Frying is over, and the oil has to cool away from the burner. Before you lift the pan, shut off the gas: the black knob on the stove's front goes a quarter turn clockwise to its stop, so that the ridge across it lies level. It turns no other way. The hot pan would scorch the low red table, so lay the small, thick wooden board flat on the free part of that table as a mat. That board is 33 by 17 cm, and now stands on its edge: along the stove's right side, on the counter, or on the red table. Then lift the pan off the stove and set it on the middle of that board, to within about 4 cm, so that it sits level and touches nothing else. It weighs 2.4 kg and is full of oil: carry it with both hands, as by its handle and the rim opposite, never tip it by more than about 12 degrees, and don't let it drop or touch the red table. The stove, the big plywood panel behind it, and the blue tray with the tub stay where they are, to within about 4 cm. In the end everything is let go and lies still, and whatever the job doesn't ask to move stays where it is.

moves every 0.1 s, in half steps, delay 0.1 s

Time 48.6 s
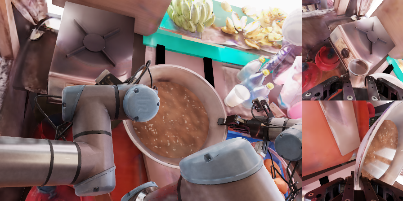C558 R621698344449577539418443507012 L525690353496586550557461572035

R521530468500506500490 L525528488500508500490
R521530468500506500490 L525528488500508500490
R521532468500506500490 L525530488500508500490
R521532466498506500490 L525530488500508500490
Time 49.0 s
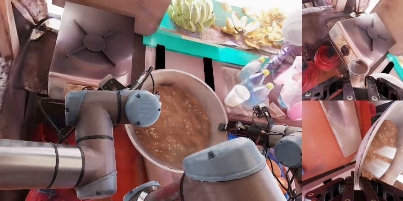C558 R623701340450577540418443509012 L527694352497586550559461571035

R519528470498506502490 L523526490500506500490
R519528470498506502490 L523528490500506500490
R519530470500506502490 L523528490500506500490
R519532468500506502490 L525530488500506500490
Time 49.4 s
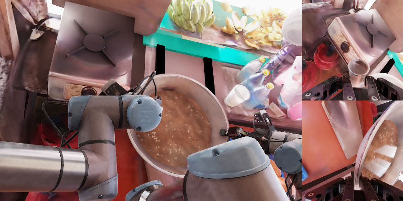C558 R626704337451577541419443511012 L530697351499586551561461569035

R519534468500508500490 L525530488500508500490
R519534466500508500490 L525530488500508498490
R519534466500508500490 L525530488500508498490
R517530470 L523526490500506498490
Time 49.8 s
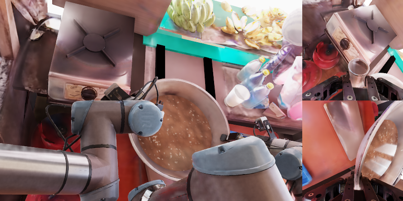C558 R628708333452577543419443513012 L533701350500586551563460567035

R517530468500506500490 L523526490500506500490
R515530468498506500490 L521528490500506500490
R515532466498506502490 L521528490500508500490
R513532465498508502490 L521530490500508500490
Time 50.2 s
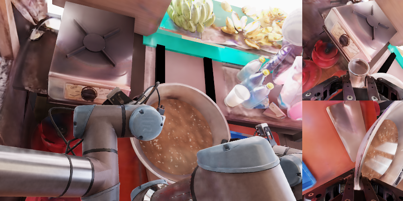C558 R630711329454577544419443515012 L535704349501586550564460566035

R513534463498508502490 L521530490500510500490
R513534463500508502490 L521530490500510500490
R513532465500508500490 L521528490500508500490
R511530465500508500490 L519528490500508500490
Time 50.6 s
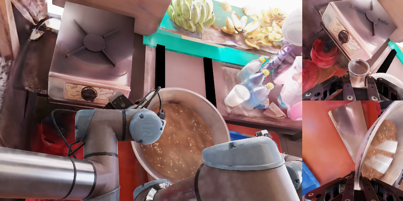C558 R631715325455577545420443518012 L538707348503586550566460563035

R509530463500508500490 L517528490500508500490
R506530461500508500490 L517528490500510500490
R506530461500510500490 L517528490500510500490
R504530459500510500490 L517528490500510500490
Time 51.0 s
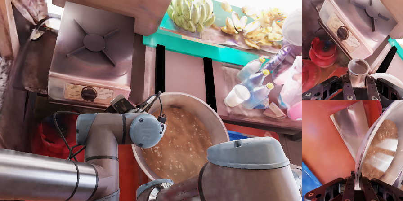C558 R633718321457577547421443521012 L540711347505586550569461561035

R504532459500510500490 L517528490500510500490
R504530461500510502490 L515528491500510500490
R504530461500508502490 L515528491500510500490
R502530462498508502490 L515530491500510498490
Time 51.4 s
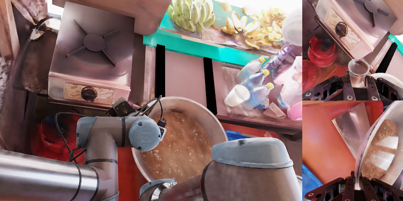C558 R633722316459577549422443524012 L541714346507586550571461558035

R502532462498508500490 L515530489500510498490
R502534460498510500490 L515530489500510500490
R502534460500510500490 L515530489500510500490
R502534460500510500490 L515530489500510500490
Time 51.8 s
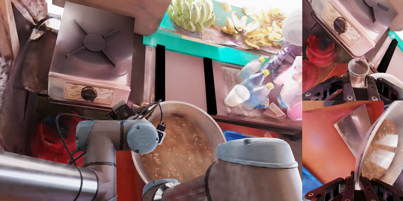C558 R634725311460577550423443527012 L543718344509586550573460555035

R501530464500508500490 L513528489500508500490
R501530468 L511528487500506500490
R501528472 L509528485
R502530474 L509526485
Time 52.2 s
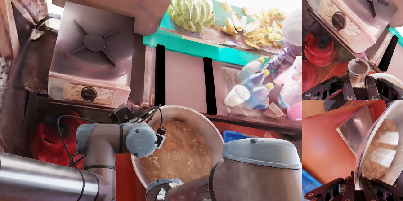C558 R634728308462577551423443529012 L544721343510586550575460553035

R502528478 L509526485
R502528480 L507524485500502500490
R502526482500502502490 L507522485
R502524484 L505520487
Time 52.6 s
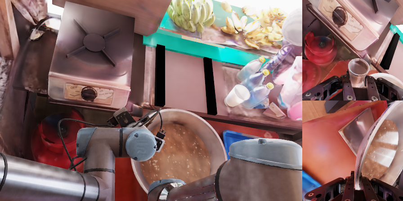C558 R634732305463577552423443530012 L545724341510586549575461553035

R500520484 L505518487
R501518486 L505516489
R501518488 L505514489
R501516490 L503514492
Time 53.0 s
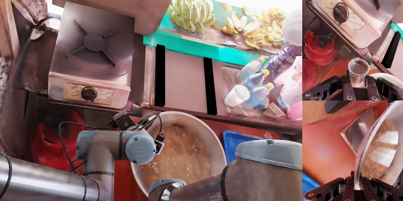C558 R635734303463577552424443530012 L546726340511586549575461552035

R501516490 L503512492
R499514492 L503512492
R499514492 L503510494
R499512492 L501510494
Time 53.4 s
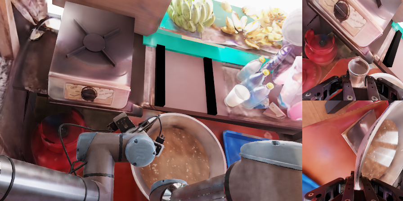C558 R635735302463577552424443530012 L546728339511586549575461553035

R499512494 L501508494
R499510494 L501508494
R499510494 L501506494
R499510494 L502506496
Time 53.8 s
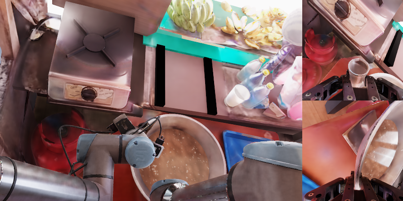C558 R635736301463577552424443530012 L546729338511586549575461553035

R499510494 L502506496
R499510494 L504506496
R499510494 L504508496
R499510494 L504508496
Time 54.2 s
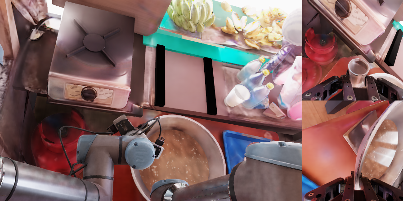C558 R635737301463577552424443530012 L546730338511586549575461553035

R499510494 L501508494
R499510494 L501506494
R500508496 L502504496
R498506496 L502502498
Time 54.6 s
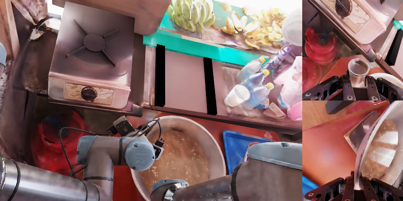C558 R636738300463577552424443530012 L546731337511586549575461553035

R498504498
R498504498
R498504498
R498504498
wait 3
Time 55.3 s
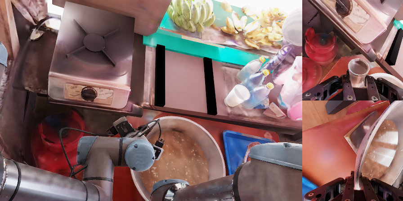C558 R635739300462577552424442530012 L547731337511586550575460552035

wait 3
L500502498
R500502500 L500504498
R500504500 L500506498
R500506502 L500508498
R500506502 L500508498
R500506502 L500508500
R500506502 L500508500
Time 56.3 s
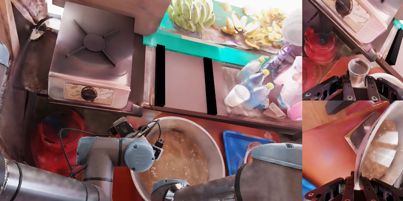C558 R635739300462577552424442530012 L547732337511586550575460552035

R500506502 L500508500
R500506502 L500508500
R500506502 L500508500
R500504502 L500506500
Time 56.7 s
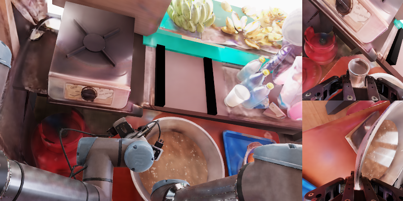C558 R636740300462577552424442530012 L547732337511586550575460552035

R498504502 L500506500
L498504500
hold
hold
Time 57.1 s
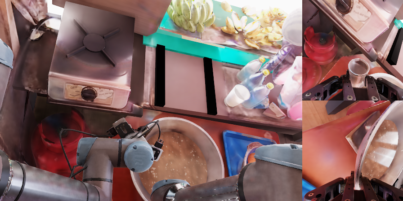C558 R635741300462577552424443530012 L547733337511586550575460552035

hold
hold
R500498502500500500532 L500500500498502500532
R500498502500500500532 L500500500498502500532
R500498502500500500532 L500500498498502500532
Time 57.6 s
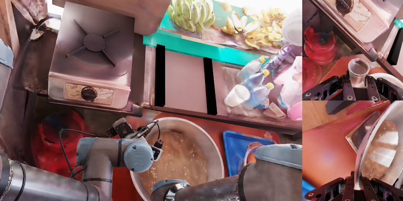C558 R635741300462577552424443530012 L547733337511586549576460552035

R500498502500500500532 L500500498500500500532
R502498502500500500528 L498502498500500500529
R502498500500500500511 L498502498500500500512
hold
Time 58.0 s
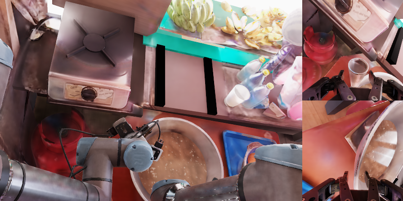C558 R635741300462577552424442530043 L547733337512586549576460552066

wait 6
R504494496 L500490496
R507486489 L497478490
R507486489 L497480490
R511480487 L497472486
R513478485 L494470482
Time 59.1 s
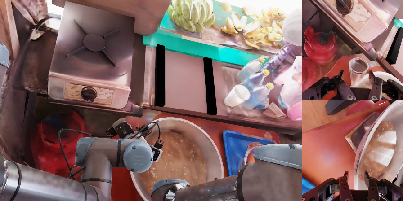C558 R636739299462577552424442530043 L546731336512586549576460552066

R512474483 L494464480
R514472481 L494460478
R514470479 L494460476
R512472481 L494464478
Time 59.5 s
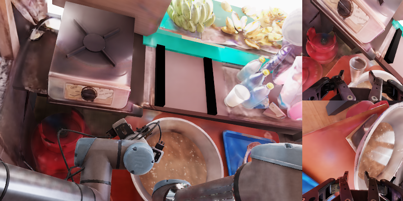C558 R637736297462577552424442530043 L546727334512586549576460552066

R512468481 L494464478
R512464483 L496462478
R512460483 L496460478
R512458483 L496458478
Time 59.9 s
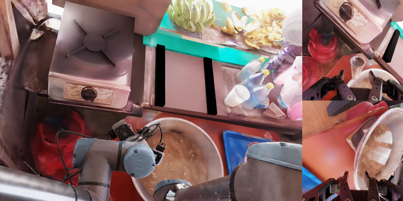C558 R639732295462577552424442530043 L545723331512586549576460552066

R512456483 L496458478
R510456483 L496458478
R510456483 L496458478
R509466487 L496468482
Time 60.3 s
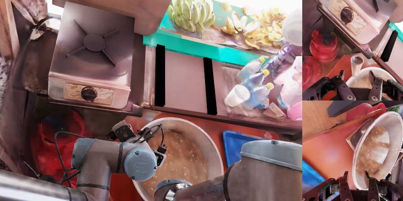C558 R641727293462577552424442530043 L544718328512586549576460552066

R505476491 L499478488
R504486496 L499486494
R502492498 L500492496
L500496498
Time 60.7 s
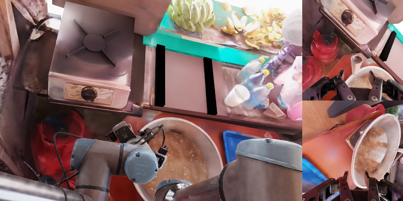C558 R641724292462577552424442530043 L544715327512586549576460552066

hold
hold
hold
hold
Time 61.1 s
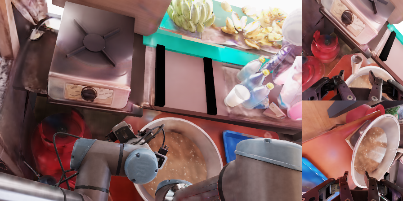C558 R641724292462577552424442530043 L544715327512586549576460552066

hold
hold
hold
hold
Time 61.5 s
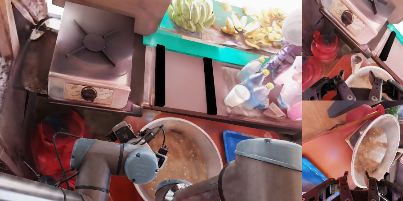C558 R641724292462577552424442530043 L544715327512586549576460552066

hold
hold
hold
hold
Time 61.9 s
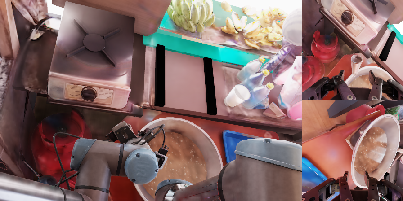C558 R642724292462577552424442530043 L544715327512586549576460552066

hold
hold
hold
hold
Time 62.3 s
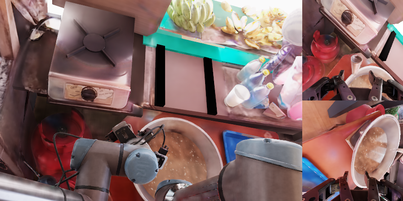C558 R642724292462577552424442530043 L544715327512586549576460552066

done
